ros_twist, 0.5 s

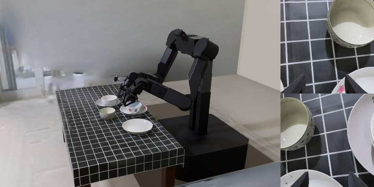R 499 -92 119, 62 10 -78, -15 -96 -24, 42. L 510 73 127, 58 -17 -80, -12 -99 12, 42. Camera 996 1682 808, -33 -88 -34, -94 35 0

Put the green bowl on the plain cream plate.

right_twist: {linear: {x: -0.021, y: -0.007, z: 0.005}, angular: {x: 0.03, y: 0.00, z: -0.02}}
right_gripper: {position: 0.043}
left_twist: {linear: {x: 0.069, y: -0.020, z: -0.011}, angular: {x: 0.08, y: -0.01, z: 0.04}}
left_gripper: {position: 0.043}
